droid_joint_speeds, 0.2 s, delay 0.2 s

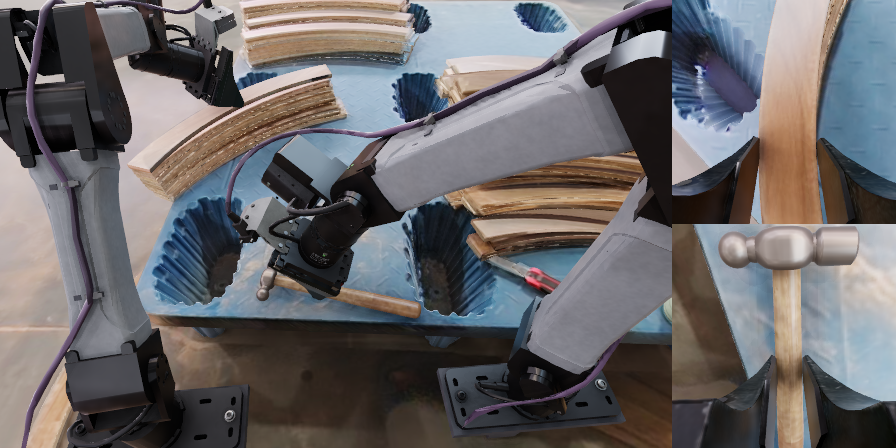R joints 55 89 46 -21 -7 -16, 169 28 165, 14 42 -90, 95 -31 1, 20. L joints 4 132 112 -31 43 40, 569 175 250, 52 -65 -56, -78 -62 0, 46. Camera -137 12 666, 65 -3 -76, -7 -100 -2

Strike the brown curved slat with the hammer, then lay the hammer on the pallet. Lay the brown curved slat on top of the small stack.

[0.00, 0.02, 0.00, 0.00, 0.00, 0.00, 1.00, -0.01, 0.00, 0.00, 0.00, 0.00, -0.01, 1.00]
